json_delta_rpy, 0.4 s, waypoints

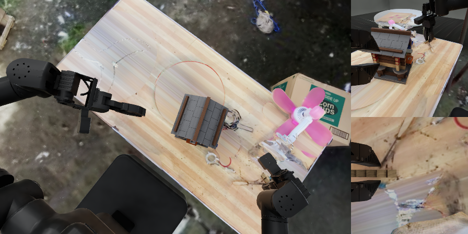R 498 -414 20, -6 -16 -99, 94 -35 0, 29. L 381 181 243, 41 -70 -58, -31 49 -82, 24. Camera 342 -12 985, 14 11 -98, 62 -78 0

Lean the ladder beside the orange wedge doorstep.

{"right": {"position": {"x": 0.6, "y": 0.2, "z": -2.3}, "rotation": {"roll": 0.3, "pitch": -0.3, "yaw": 0.0}, "grip": 0.00}, "left": {"position": {"x": -0.1, "y": -0.1, "z": -0.1}, "grip": 0.23}}
